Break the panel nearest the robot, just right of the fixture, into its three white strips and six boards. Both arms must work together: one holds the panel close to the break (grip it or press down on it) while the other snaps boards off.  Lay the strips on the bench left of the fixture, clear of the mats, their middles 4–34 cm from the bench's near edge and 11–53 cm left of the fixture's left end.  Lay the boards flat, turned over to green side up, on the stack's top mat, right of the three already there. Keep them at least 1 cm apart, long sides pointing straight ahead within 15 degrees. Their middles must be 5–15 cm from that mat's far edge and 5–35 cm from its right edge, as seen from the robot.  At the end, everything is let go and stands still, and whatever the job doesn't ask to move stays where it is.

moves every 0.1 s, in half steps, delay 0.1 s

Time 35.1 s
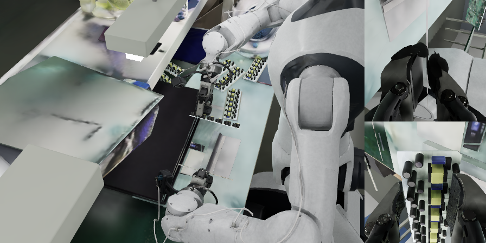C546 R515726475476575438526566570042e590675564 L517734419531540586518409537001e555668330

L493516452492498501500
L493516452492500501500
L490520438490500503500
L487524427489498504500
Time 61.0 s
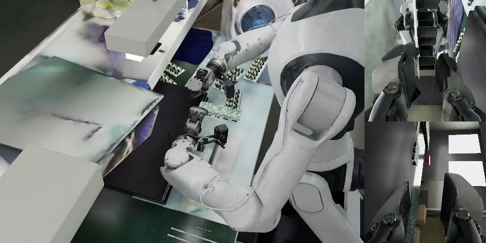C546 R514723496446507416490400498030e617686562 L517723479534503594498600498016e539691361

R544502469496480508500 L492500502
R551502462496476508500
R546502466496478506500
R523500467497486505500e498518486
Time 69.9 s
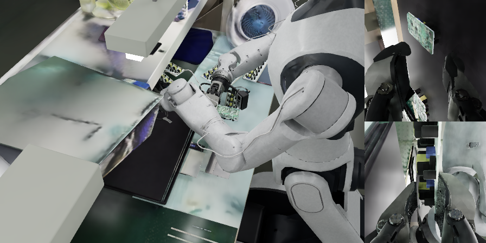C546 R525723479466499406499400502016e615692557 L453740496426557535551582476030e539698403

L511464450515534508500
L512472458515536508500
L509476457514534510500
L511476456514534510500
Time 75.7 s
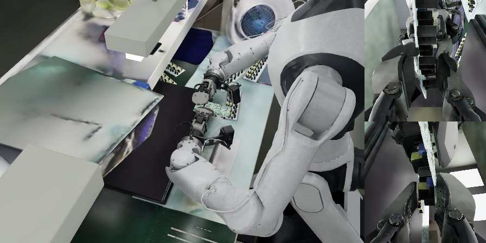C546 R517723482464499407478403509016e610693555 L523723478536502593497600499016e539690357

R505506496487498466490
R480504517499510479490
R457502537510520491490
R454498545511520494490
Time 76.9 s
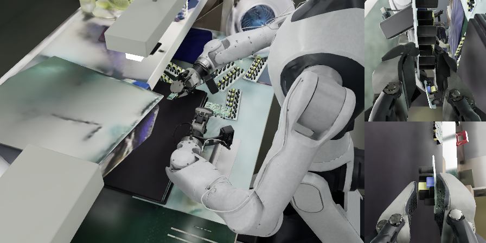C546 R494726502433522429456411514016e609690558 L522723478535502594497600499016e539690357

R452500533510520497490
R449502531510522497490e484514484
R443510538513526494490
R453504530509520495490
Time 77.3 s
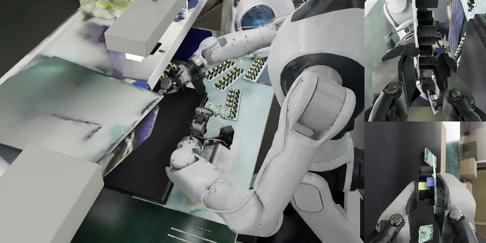C546 R482728510422532446455412514016e605692556 L522723478535502593497600499016e539690357

R451506531511522494490
R441510538515530493490
R461502521510518497490
R466502518511520496490
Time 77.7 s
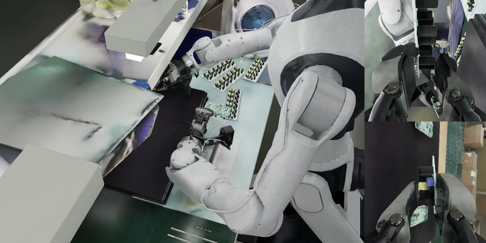C546 R473729515417538460453413515016e600694552 L522723478535502593497600499016e539690357

R457512529516530493490
R456508519515532493490
R458508518516532493490
R465510514516532491490
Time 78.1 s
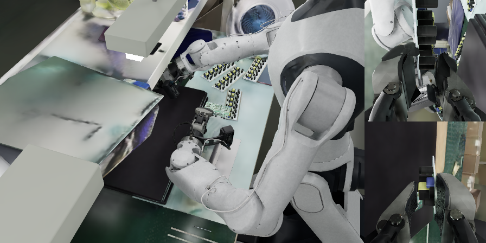C546 R465732520413546484452414515016e595697546 L522723478535502593497600499016e539690357

R469508508516532493490
R472510505516532493490
R472512505516532491490
R477520501511522494490
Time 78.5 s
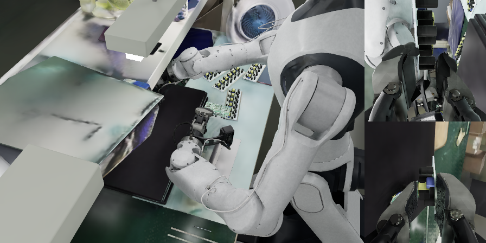C546 R457735523416553516450415517016e586700535 L522723478535502593497600499016e539690357

R482524497506510498490
R490528503503506497490
R490520503503506497490
R492514502
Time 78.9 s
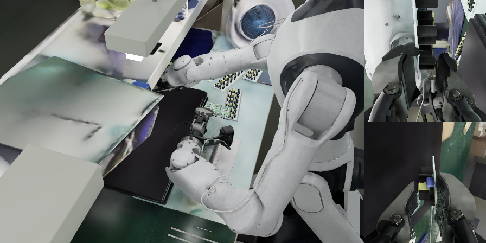C546 R455739523418554522449416518016e581700530 L522723478535502593497600499016e539690357

R494510500502502499490
R494510502502502499490
R494510500502502499490
R494510500504504499490
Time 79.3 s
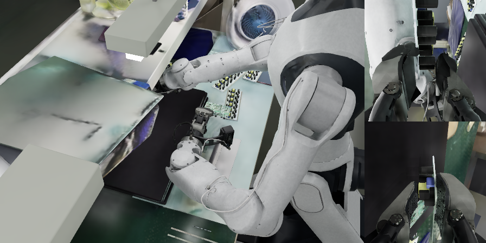C546 R454742523419554524449416518016e579699528 L522723478535502593497600499016e539690357

R494508500
R496504499
hold
hold
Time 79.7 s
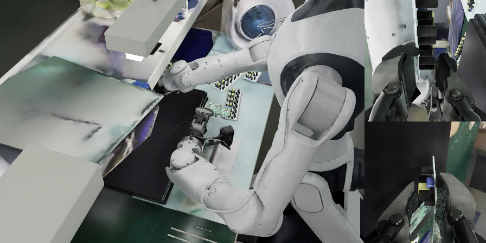C546 R453743524420554526449416518016e577699527 L522723478535502593497600499016e539690357

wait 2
R502502499500500500514
R502500499500500500514
R526484489500500500512
R551470481
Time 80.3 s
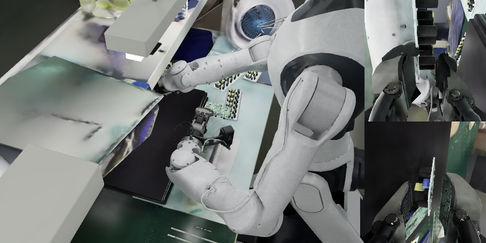C546 R454742523420554526449416518028e578699527 L522723478535502593497600499016e539690357

R553472481
R543470490496484508500
R536464495494470513500
R535474505496468512500
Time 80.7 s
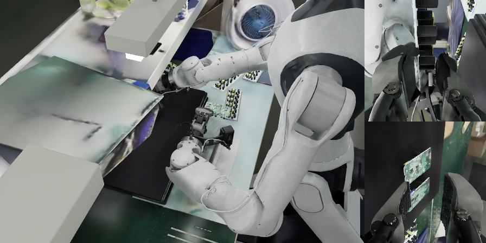C546 R464735520415551516451414514030e589701534 L522723478535502593497600499016e539690357

R532482500494466513500
R532488500494466513500
R534490500496468512500
R537490496496468512500
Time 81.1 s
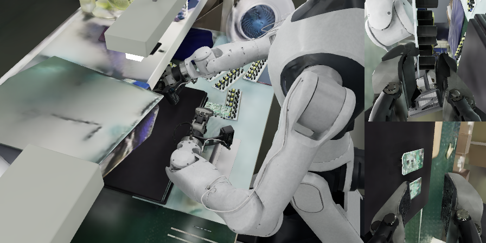C546 R470731519410542491458410507030e600698547 L522723478535502593497600499016e539690357

R539488491496466512500
R546490487496466512500
R549490482496466512500
R557492475496466512500
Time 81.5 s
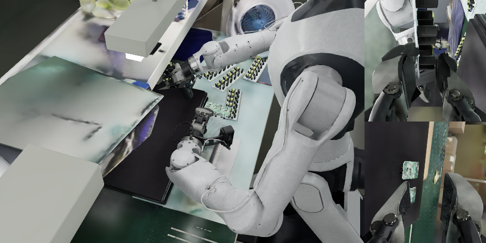C546 R477728517411533469465406502030e607693555 L522723478535502593497600499016e539690357

R560488472494466513500
R565492466495468510500
R564492464495470510500
R546494472496480506500
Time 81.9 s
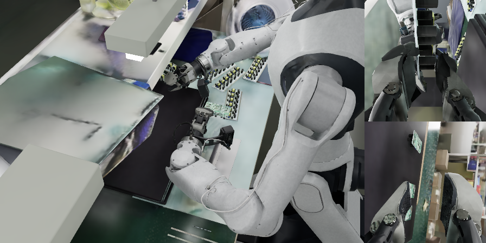C546 R491725510420521444475403498030e613689560 L522723478535502593497600499016e539690357

R544496473497480505500 L492500502
R555490463495474510500 L485500505
R548496472496478508500 L483498506
R549498469496478508500 L483498506497500499490
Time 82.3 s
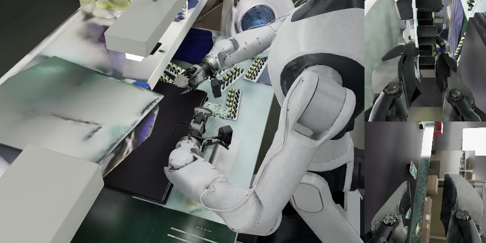C546 R500724505428516433480402498030e616687561 L521723478536502593497600499016e539690358

R556494465495474510500 L481500506
R548502472497480505500 L483498506
R546502474497480505500 L483498506
R558496464495474510500 L481500506498498501490
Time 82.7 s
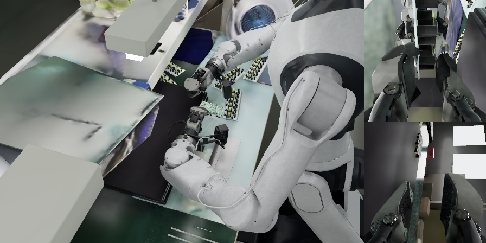C546 R510723499439510421487401498030e618686562 L518723479536503593497600498016e537690360

R545502471496480508500 L483500506
R545504471496480508500 L490498503
R550500465494476508500 L496498501
R544504467496478506500
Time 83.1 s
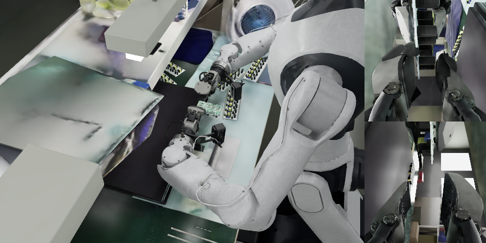C546 R521723492456503410495400500030e618687561 L516723479535504594497600497016e536690361

R522502465497486505500
R507500464499492503500
R503496465499494503500
R501496472
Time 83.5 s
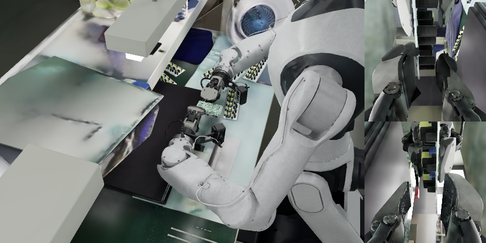C546 R525724485463501407497400500030e616689559 L516723479535504594497600497016e536690361

R501496477499496503500
R502496480e498514488
R499496485e499512490
R501496489498498501500
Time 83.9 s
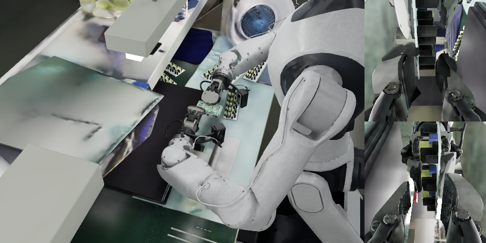C546 R525724482464501407498400500030e616690558 L516723480535504594497600497016e536690361

R500496487
R500498487499498503500
R500498487
R500498494
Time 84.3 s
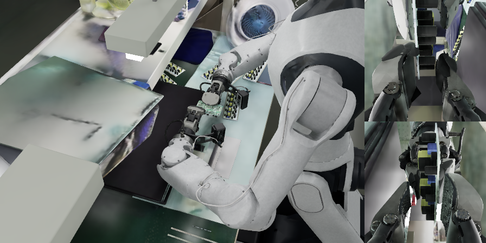C546 R525723479466499406499400501030e615691557 L516723480535504594497600497016e536690361

hold
hold
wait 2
R499498498500500500470
R499498498500500500470
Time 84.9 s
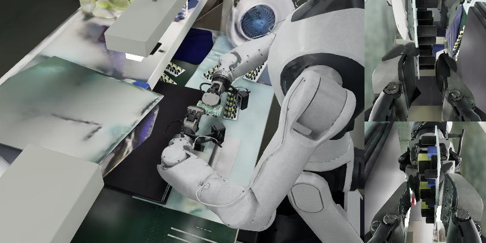C546 R525723479466499406499400501017e615691557 L515723480535504594497600497016e536690361

R500500500500500500483
R500500500500498500484
R500500500500498500484
hold
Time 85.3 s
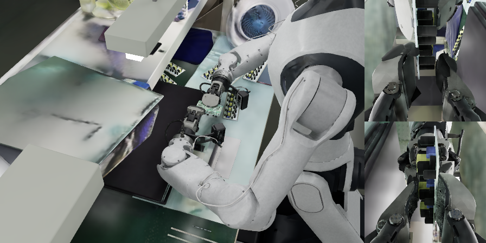C546 R525723479466499406499400501017e615691557 L515723480535504594497600497016e536690361

L502504499495502485490
L504506499488502468490
L504506501486500465490
L506506498486500465490
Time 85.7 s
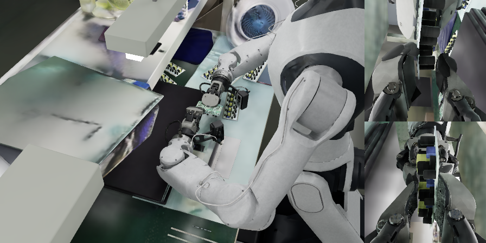C546 R525723479467499406499400501016e615692557 L515724479536504593512599491016e536690361

L506506498488502464490
L506506500489502466490
R497502503 L473504502488490483490
L443502500487480498490
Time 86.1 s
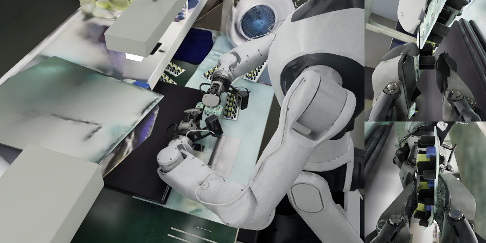C546 R525723479467499406499400501016e615692557 L515725480535504594536592483016e536690361

L436498496488478502490
L436500496489478504490
L432504497487476504490
L439504495488480502490
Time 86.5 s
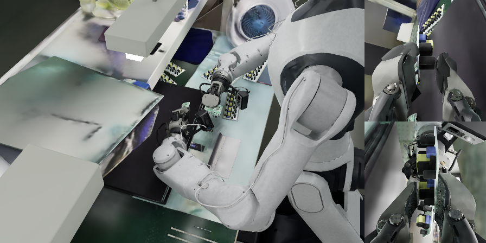C546 R525723479467499406499400501016e615692557 L501725480519513597538590480016e535689360

L438502497488478502490
L430506500484474503490
L443502500489480504490
L441504500489480504490
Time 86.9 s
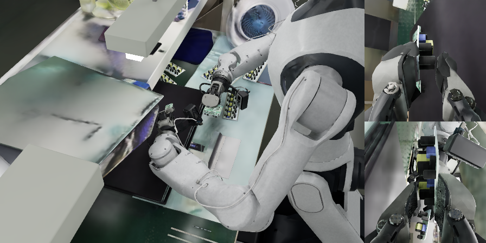C546 R525723479467499406499400501016e615692557 L487726480502523597540589478016e535688359

L432508503484476503490
L445504505489480504490
L446504507490478503490
L437512506486474502490
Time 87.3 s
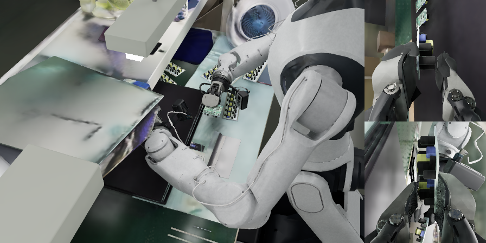C546 R525723479467499406499400501016e615692557 L473728481483533593542588477016e533688362

L449506506489480504490
L448508509487478504490
L438514510482470504490
L439510514482468504490
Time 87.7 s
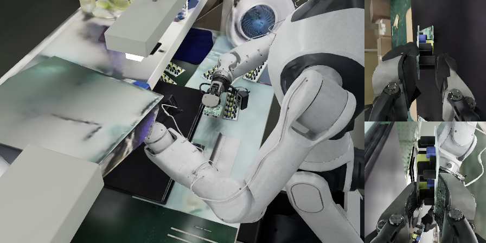C546 R525723479467499406499400501016e615692557 L462731482468541585544586475016e532690366

L446512514482468504490
L454512515482468504490
L461512515482468504490
L470512516482468504490
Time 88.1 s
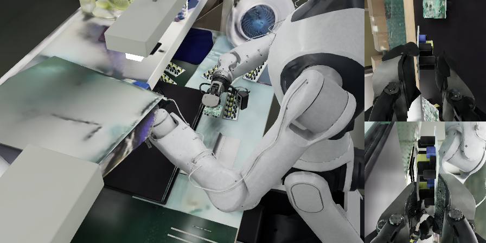C546 R525723479467499406499400501016e615692557 L450733484447550568548584475016e532693377

L474512517482468504490
L478512518482468504490
L478514516482466504490
L483524514488478502490
